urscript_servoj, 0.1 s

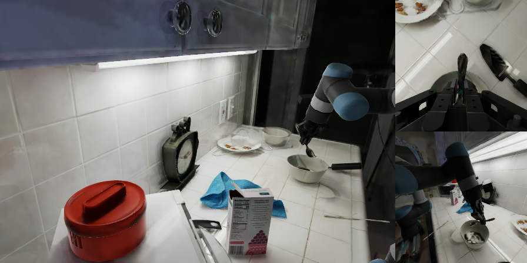R joints -257 -88 109 -131 -86 -11, 508 277 146, 32 15 -94, 43 -90 0, 9. Camera -467 455 500, 91 23 -34, 25 -97 2
servoj([-4.4792, -1.5382, 1.9074, -2.2929, -1.4991, -0.1995])
rq_move(227)

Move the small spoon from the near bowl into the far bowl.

servoj([-4.4740, -1.3635, 1.6501, -2.2077, -1.5108, -0.1556])
rq_move(255)
